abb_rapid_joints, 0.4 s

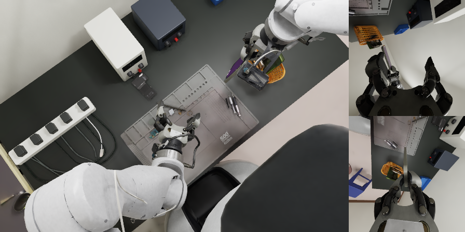R joints -112 25 115 -120 -38 -57 30, 347 -279 306, 10 19 -98, 92 35 16, 9. L joints -24 -95 66 -119 136 -42 -59, 361 -49 227, 62 -67 -41, 79 54 31, 96. Camera 237 59 1081, 13 -10 -99, -61 -79 0
T_ROB_R: MoveAbsJ [-112.1,24.6,114.6,-120.0,-38.0,-57.0,29.8], vmax, fine, tool0;
T_ROB_R: g_MoveTo 9.0;
T_ROB_L: MoveAbsJ [-24.4,-94.8,65.6,-118.7,135.8,-42.4,-58.5], vmax, fine, tool0;
T_ROB_L: g_MoveTo 96.4;

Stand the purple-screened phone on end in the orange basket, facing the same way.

T_ROB_R: MoveAbsJ [-94.3,31.7,94.4,-123.0,-73.5,-57.1,-3.0], vmax, fine, tool0;
T_ROB_R: g_MoveTo 0.0;
T_ROB_L: MoveAbsJ [-25.1,-96.3,66.3,-118.7,133.6,-41.2,-60.1], vmax, fine, tool0;
T_ROB_L: g_MoveTo 96.9;
